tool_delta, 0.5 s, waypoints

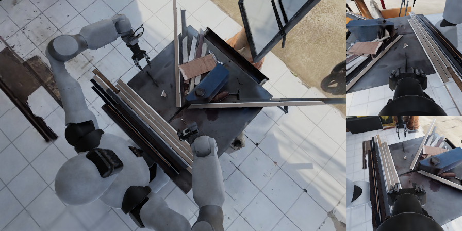R 59 1074 151, -22 88 42, 89 1 46, 59. L -165 1168 529, 34 81 -48, -82 0 -58, 50. Camera 1219, 0 98 20, 100 0 0

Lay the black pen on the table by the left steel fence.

R500500500500500500501 L503499466501499500511
